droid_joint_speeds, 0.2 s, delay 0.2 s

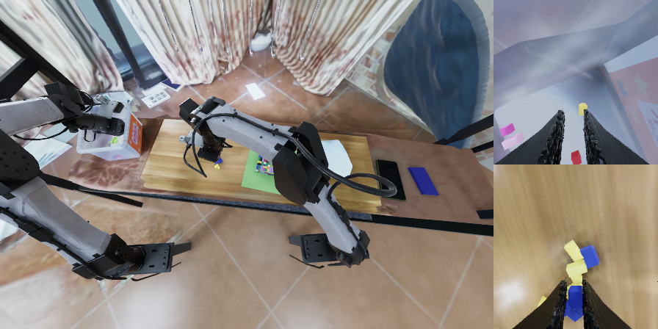R joints 48 143 127 -66 -6 -22, 331 86 22, 2 17 -98, 94 -33 -4, 17. L joints 22 127 93 -33 16 35, 483 459 12, 44 -13 -89, -27 -96 1, 20. Camera 60 -23 555, 40 -4 -92, -5 -100 2

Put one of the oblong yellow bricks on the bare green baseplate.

[-0.12, -0.54, -0.72, 0.17, 0.00, -0.13, 0.85, -0.02, -0.03, 0.42, -0.51, -0.05, -0.13, 0.78]
